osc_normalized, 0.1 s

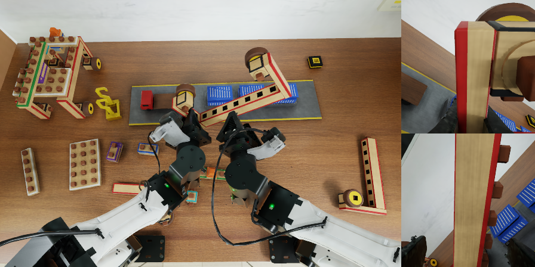R 298 -54 242, 99 -1 -15, -13 -61 -78, 65. L 339 74 206, 99 0 -14, 8 -81 59, 15. Camera 60 36 785, 36 1 -93, 0 -100 -1

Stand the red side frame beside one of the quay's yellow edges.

[0.000, 0.000, 0.000, 0.000, 0.000, 0.000, -0.39, 0.000, 0.000, 0.000, 0.000, 0.000, 0.000, 1.00]
